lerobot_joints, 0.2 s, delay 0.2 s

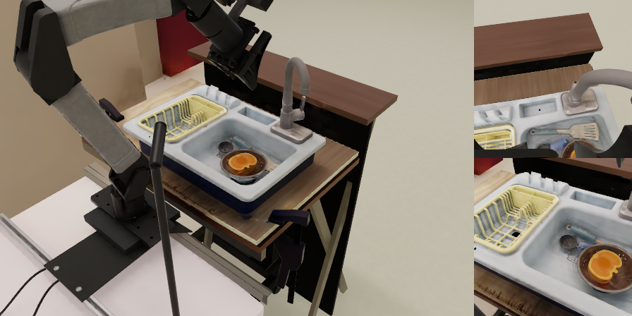R joints -12 66 69 -50 -2 -3, 280 -57 214, 67 -11 -73, -15 -99 1, 61. Camera -359 -616 653, 59 53 -60, 67 -75 0
{"j1.pos": -12.1, "j2.pos": 65.9, "j3.pos": 68.7, "j4.pos": -50.3, "j5.pos": -1.8, "j6.pos": -2.7, "grip.pos": 82}

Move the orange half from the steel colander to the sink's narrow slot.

{"j1.pos": -29.4, "j2.pos": 62.5, "j3.pos": 58.2, "j4.pos": -55.1, "j5.pos": -8.4, "j6.pos": -13.6, "grip.pos": 81}
